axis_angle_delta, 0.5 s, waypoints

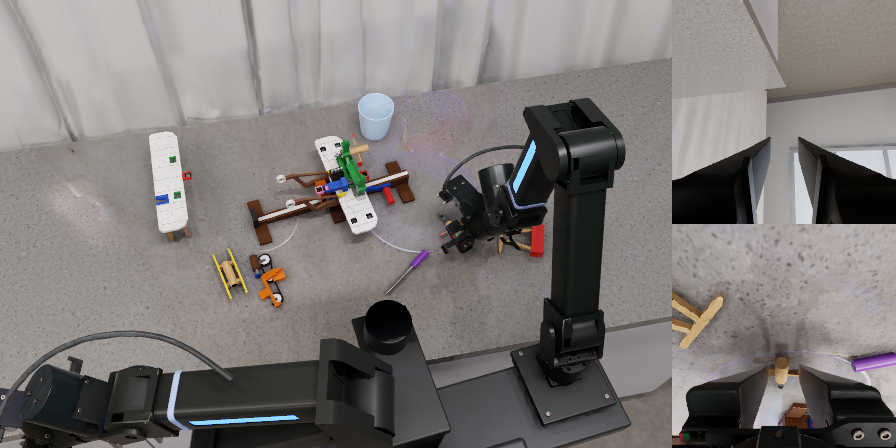R 335 -246 22, 41 16 -90, -32 95 2, 31. L 84 499 261, 23 72 -65, -95 32 1, 22. Camera -237 174 1146, 50 -14 -85, -28 -96 0

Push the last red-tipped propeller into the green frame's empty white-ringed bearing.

right position: 0.4 -0.1 -0.6; rotation: -0.88 -0.23 -0.42 0.7; gripper: 2.6
left position: 0.0 0.0 0.0; rotation: -0.52 -0.84 -0.12 0.1; gripper: 2.1
